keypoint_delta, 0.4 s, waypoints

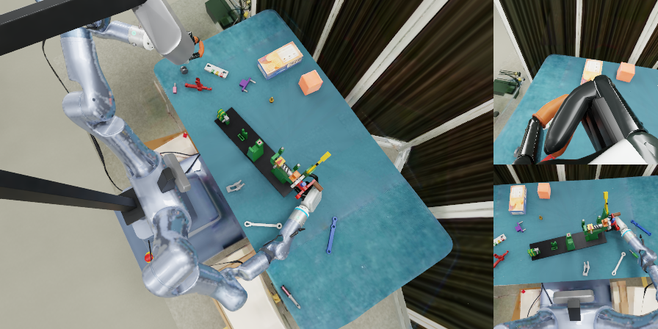R 222 984 184, -40 0 91, 91 0 40, 37, tips -38 91 117, -59 123 141, -43 77 79, -57 76 66, -73 78 56. L -158 692 588, 62 52 58, 69 -1 -72, 11, tips 11 97 113, 35 116 139, 30 83 80, 44 81 69, 59 84 56. Camera 1051, 0 97 24, 100 0 0

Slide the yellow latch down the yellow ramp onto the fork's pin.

R492501492495500497505500502t500500500 L500500500503500497496500504t500500500i500499500
